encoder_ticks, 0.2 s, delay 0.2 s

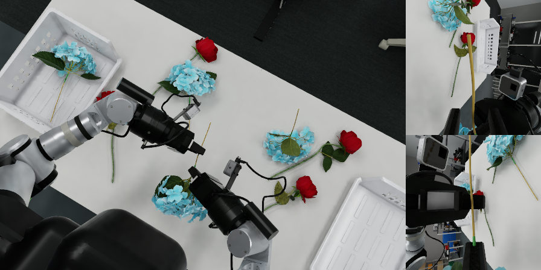R joints -11 -22 15 -113 -72 52 -75, 301 0 231, 34 86 -38, 10 -43 -90, 1. L joints -36 35 -20 -90 95 62 75, 358 21 239, 7 -89 -44, 0 -44 90, 35. Camera 231 -73 1244, 17 10 -98, 51 -86 0
1925,1797,2215,759,1226,2644,1190,1,1636,2442,1818,1021,3129,2748,2896,35

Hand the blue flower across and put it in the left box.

1923,1794,2217,759,1223,2642,1192,0,1628,2426,1807,1033,3118,2739,2903,0
